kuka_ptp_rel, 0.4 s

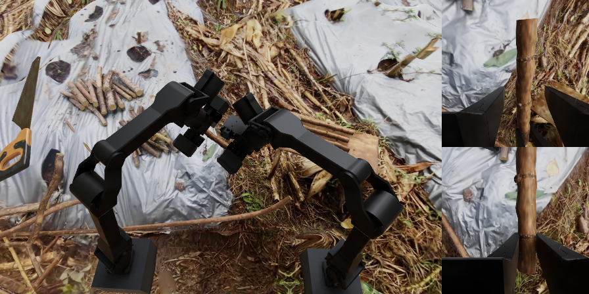R joints 43 100 88 -49 -8 -13, 304 -1 163, 26 42 -87, 85 -53 -1, 14. L joints -36 102 101 -66 -4 -88, 341 78 198, 35 -17 -92, 73 -57 38, 42. Camera -137 15 838, 55 3 -83, 5 -100 0

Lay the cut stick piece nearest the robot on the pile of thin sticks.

R: GRIP(0.0)
L: PTP_REL {A1 0.44, A2 0.39, A3 -3.53, A4 4.32, A5 0.47, A6 0.16}
L: GRIP(28.6)
